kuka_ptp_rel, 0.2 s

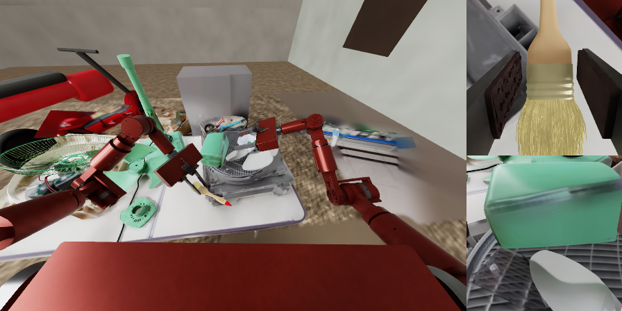R joints 157 -89 -100 -54 69 88 -55, 576 -23 222, 16 88 -44, 98 -17 0, 94. L joints -138 -78 137 -102 -81 100 47, 384 134 129, -31 -51 -80, -86 51 1, 35. Torso joints 589. Base. Head 0 46. Camera 111 2 609, 69 0 -72, 1 -100 0

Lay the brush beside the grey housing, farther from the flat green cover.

L: PTP_REL {A1 0.82, A2 -4.21, A3 4.27, A4 -4.88, A5 4.72, A6 -3.03, A7 -10.83}
L: GRIP(0.0)
